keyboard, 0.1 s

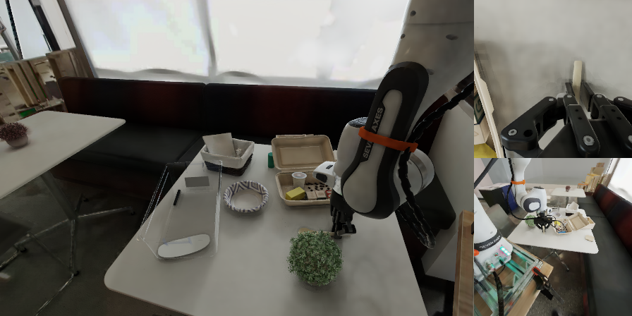R 251 567 442, 0 100 0, -4 0 -100, 18. Camera 580, -3 56 83, 100 6 0

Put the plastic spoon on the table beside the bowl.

> r4 s1 x18
